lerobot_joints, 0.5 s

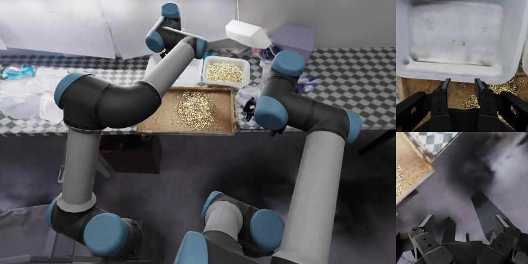R joints -205 -117 117 -88 -91 17, 321 -255 307, -3 1 -100, -66 -75 2, 85. L joints -205 -48 60 -103 -90 -21, 754 54 158, 0 0 -100, -6 -100 0, 35. Camera -89 -20 1018, 48 -2 -88, -3 -100 1
{"right_j1.pos": -205.1, "right_j2.pos": -116.8, "right_j3.pos": 116.8, "right_j4.pos": -88.2, "right_j5.pos": -90.6, "right_j6.pos": 16.7, "right_grip.pos": 100, "left_j1.pos": -204.6, "left_j2.pos": -47.6, "left_j3.pos": 60.4, "left_j4.pos": -102.7, "left_j5.pos": -89.8, "left_j6.pos": -21.0, "left_grip.pos": 41}

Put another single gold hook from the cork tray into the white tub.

{"right_j1.pos": -205.1, "right_j2.pos": -116.8, "right_j3.pos": 116.8, "right_j4.pos": -88.2, "right_j5.pos": -90.6, "right_j6.pos": 16.7, "right_grip.pos": 100, "left_j1.pos": -204.7, "left_j2.pos": -47.8, "left_j3.pos": 60.5, "left_j4.pos": -102.6, "left_j5.pos": -89.7, "left_j6.pos": -21.1, "left_grip.pos": 41}
